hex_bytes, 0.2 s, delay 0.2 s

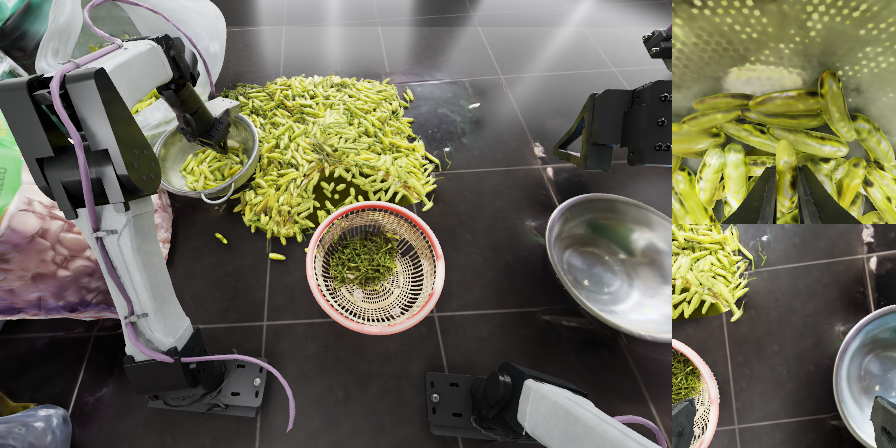R 290 245 203, 2 88 47, 100 1 -7, 90. L -298 510 454, 4 100 9, 92 0 -40, 10. Camera 562, -3 90 44, 100 4 0

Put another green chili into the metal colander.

800800800800800800000800800800800800800A9F
